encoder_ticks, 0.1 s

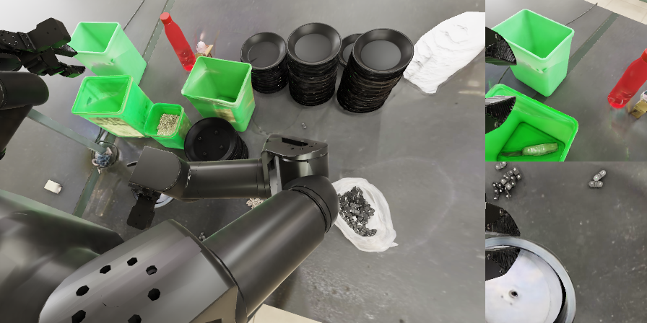R joints -55 -26 108 -122 49 17 73, 181 56 126, 3 18 -98, 2 98 18, 14. L joints -4 47 -9 -131 -72 68 -92, 436 417 338, 53 23 -82, -64 -53 -56, 38. Camera 108 -324 857, 27 26 -93, 30 -94 -18
1424,1756,3271,660,2603,2237,2878,14,2003,2585,1942,555,1224,2821,999,38

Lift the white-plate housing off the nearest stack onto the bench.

1444,1771,3295,779,2591,2174,2784,0,2003,2585,1942,555,1224,2821,999,39
